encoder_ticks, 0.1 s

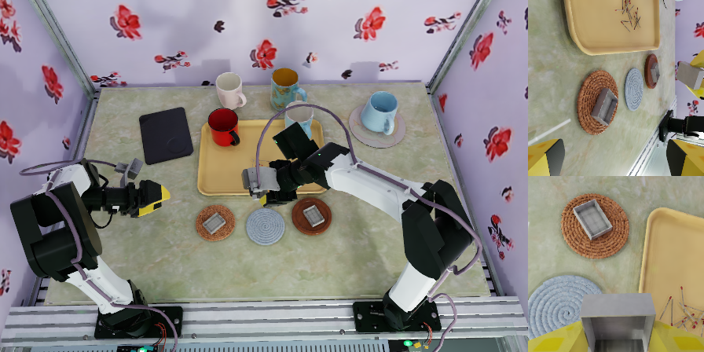R joints 39 98 72 -34 -24 -59, 279 8 133, 9 60 -79, 96 16 24, 36. L joints 23 98 56 -64 60 31, 272 263 111, 21 -85 -49, -9 -51 85, 67. Camera -158 16 955, 51 -1 -86, -2 -100 0
2495,3159,2862,1659,1777,1381,36,2310,3160,2685,1319,2729,2399,67

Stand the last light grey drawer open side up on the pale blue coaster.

2545,3218,2928,1524,1908,1331,33,2314,3165,2695,1281,2740,2403,68
